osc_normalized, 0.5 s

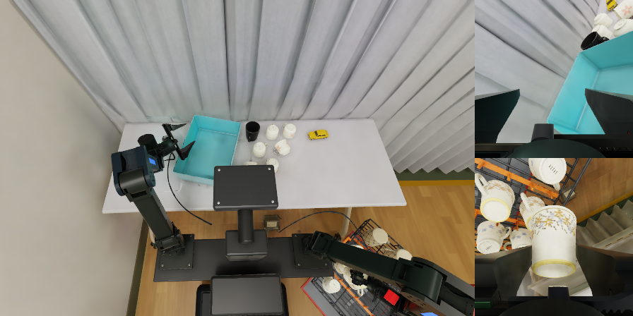R -93 -459 10, 41 11 -91, 36 89 27, 55. L 449 230 208, 68 -71 -16, -52 -33 -79, 84. Camera -84 23 993, 47 0 -88, 0 -100 0

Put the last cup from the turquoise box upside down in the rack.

[-0.422, 0.003, -0.181, -0.296, -0.093, 0.152, 0.67, -0.001, -0.002, 0.002, 0.001, -0.004, -0.004, -1.00]
